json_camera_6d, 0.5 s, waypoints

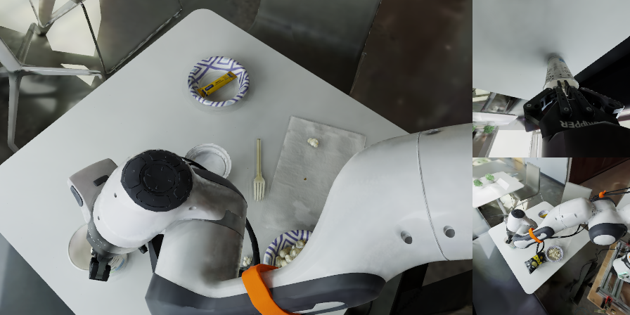R -236 157 654, -44 40 80, -7 87 -48, 14. Camera 765, 1 -45 -89
{"arm": {"position": [-0.236, 0.157, 0.654], "rotation": [0.893, 0.272, 0.359, -0.074, 0.874, -0.480], "gripper": 0.014}}

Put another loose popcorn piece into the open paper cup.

{"arm": {"position": [-0.250, 0.156, 0.669], "rotation": [0.895, 0.272, 0.354, -0.089, 0.886, -0.455], "gripper": 0.026}}
